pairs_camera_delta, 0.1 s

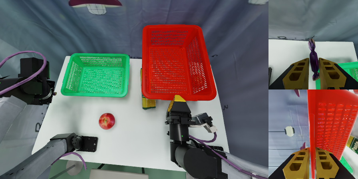R 149 33 373, 8 -94 34, 4 34 94, 8. L -412 20 489, -59 10 80, 8 -98 19, 17. Camera 612, -3 -34 -94

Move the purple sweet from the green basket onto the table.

R: position x=+0 y=+0 z=+0 rotation rx=+0.0 ry=+0.1 rz=+0.0 grip=-8 | L: position x=-4 y=+67 z=+30 rotation rx=-1.0 ry=+3.5 rz=-8.8 grip=-14
